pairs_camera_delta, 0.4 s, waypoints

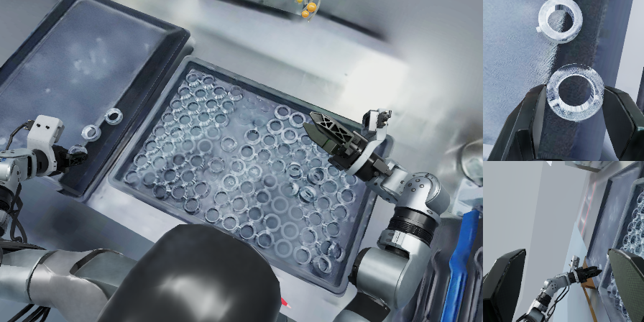R 120 -65 522, -77 -63 12, 4 14 99, 62. L -386 -15 708, 19 -16 97, 96 21 -15, 42. Camera 710, 0 -33 -94

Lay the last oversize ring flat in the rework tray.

R: position x=+0 y=+0 z=+0 rotation rx=+0.0 ry=+0.0 rz=-0.1 grip=+1 | L: position x=-9 y=+12 z=+23 rotation rx=-2.5 ry=-5.6 rz=-1.6 grip=-18
